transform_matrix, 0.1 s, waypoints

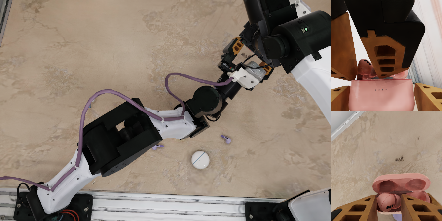R 387 -189 242, 57 -16 -81, -57 -78 -25, 22. L 378 -192 211, 74 -57 36, -50 -82 -26, 60. Camera 18 16 802, 31 0 -95, 4 -100 1
right matrix: 0.591 -0.571 0.570 0.387 -0.601 -0.783 -0.161 -0.189 0.539 -0.247 -0.805 0.242; gripper: 0.022
left matrix: -0.441 -0.504 0.743 0.378 -0.013 -0.824 -0.566 -0.192 0.898 -0.259 0.357 0.211; gripper: 0.060

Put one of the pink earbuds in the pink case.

right matrix: 0.608 -0.565 0.557 0.385 -0.594 -0.790 -0.152 -0.187 0.526 -0.238 -0.816 0.240; gripper: 0.035
left matrix: -0.440 -0.509 0.740 0.378 -0.011 -0.821 -0.571 -0.192 0.898 -0.259 0.356 0.213; gripper: 0.054
